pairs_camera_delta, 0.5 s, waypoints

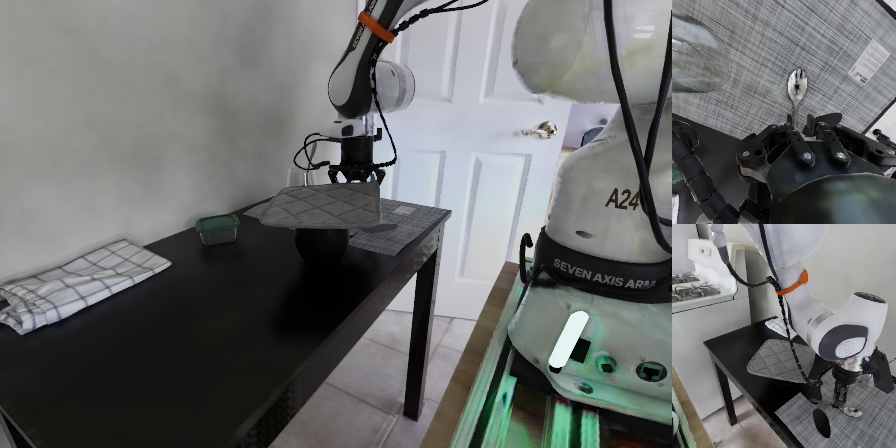R 49 -47 887, 0 93 37, 99 4 -10, 29. Camera 334, 0 -93 -37

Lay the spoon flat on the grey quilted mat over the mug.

position x=+0 y=+25 z=+12 rotation rx=+0.1 ry=+1.3 rz=+0.2
